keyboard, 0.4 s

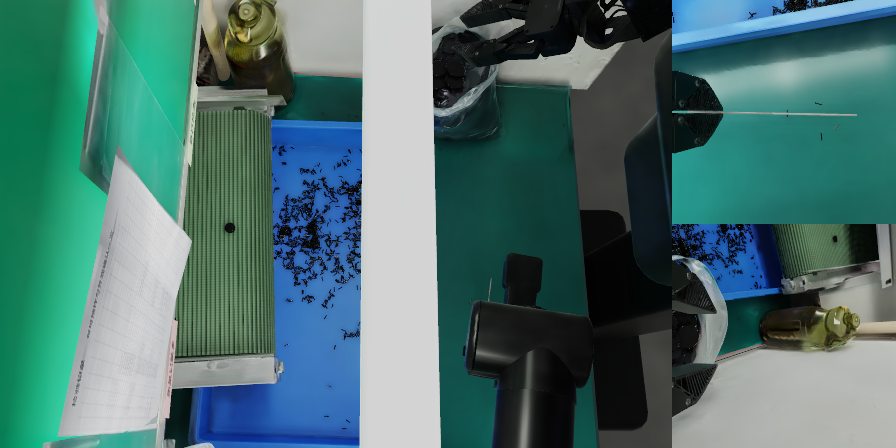R 189 835 504, -71 67 21, 28 0 96, 46. L 229 1021 46, 0 100 -2, 98 -1 -18, 2. Camera 1122, 0 97 25, 100 0 0

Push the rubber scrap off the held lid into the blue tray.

L> f21 w2 x2
